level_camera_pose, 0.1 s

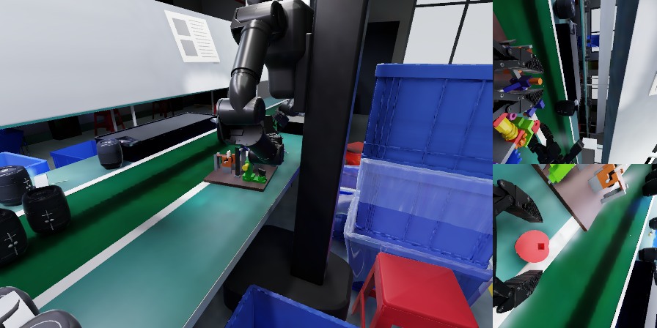R 35 498 1426, -68 69 -23, -31 0 95, 89. L -11 351 1143, -56 12 82, 83 -1 56, 31. Camera 533, 0 38 92, 100 0 0
R509625606432569477469500595089 L497588536444512582583499556031

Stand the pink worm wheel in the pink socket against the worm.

R509625607432569477469500595089 L497588536444511582583499556032
